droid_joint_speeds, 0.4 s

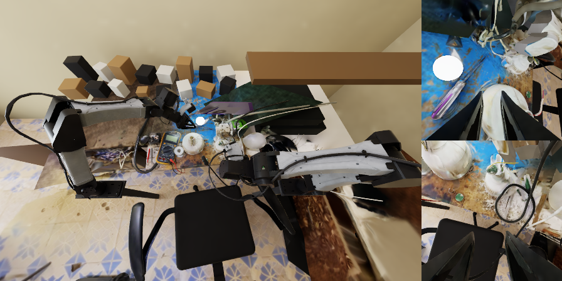R joints 86 99 70 -46 26 59, 97 -133 102, 45 21 -87, 41 -91 -1, 47. L joints -45 123 90 -21 32 2, 313 53 94, -1 -73 -68, -84 -37 41, 29. Camera -68 -34 657, 45 -2 -89, -1 -100 1

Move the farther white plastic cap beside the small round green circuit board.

[0.00, 0.00, 0.00, 0.00, 0.00, 0.00, 0.52, -0.06, 0.48, 0.61, -0.25, 0.25, 0.35, 0.70]
